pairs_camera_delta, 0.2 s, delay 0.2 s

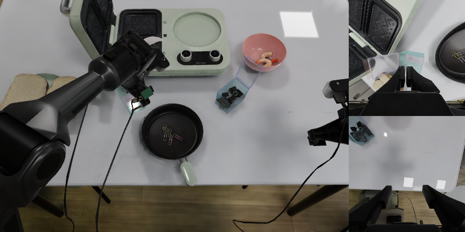R 346 44 587, 6 26 96, 99 -11 -3, 70. L -121 -80 701, -23 17 96, 53 85 -2, 2. Camera 680, 0 -47 -88

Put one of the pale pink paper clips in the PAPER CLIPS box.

R: position x=+0 y=+0 z=+0 | L: position x=-7 y=+9 z=+39 rotation rx=+0.5 ry=-0.4 rz=+1.4 grip=-2
